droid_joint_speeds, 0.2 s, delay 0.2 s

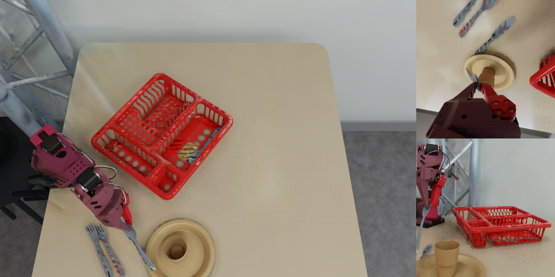R joints 43 3 -16 75 123, 187 -186 137, 30 -33 -90, 28 93 -25, 4. Camera 352 -380 912, 2 44 -90, 100 -6 -1

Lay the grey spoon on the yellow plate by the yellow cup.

[-0.01, 0.00, 0.69, -1.10, 0.51, 1.00]
